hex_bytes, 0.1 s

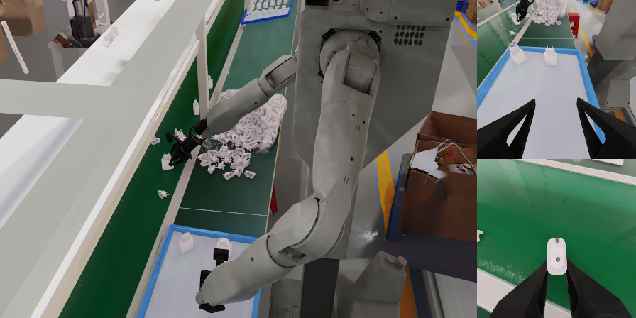R -291 1303 1884, -72 68 -16, -22 0 98, 26. L -50 1215 1135, 9 54 83, 99 2 -12, 69. Base. Head 0 60. Camera 1328, 0 56 83, 100 0 0

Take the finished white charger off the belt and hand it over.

89980F7A880B8217E6E2880080080080080080038F800800800800800
